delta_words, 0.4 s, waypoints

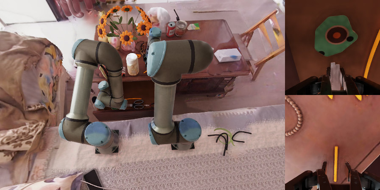R 30 940 732, -11 99 -9, 64 1 -77, 43. L -190 1221 538, 37 92 -10, -3 12 99, 22. Camera 1409, -2 89 46, 100 2 0

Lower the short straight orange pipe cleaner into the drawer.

R left 3 down 15 near 2 tipaway 0 close 1 L right 0 tipaway 0 close 22
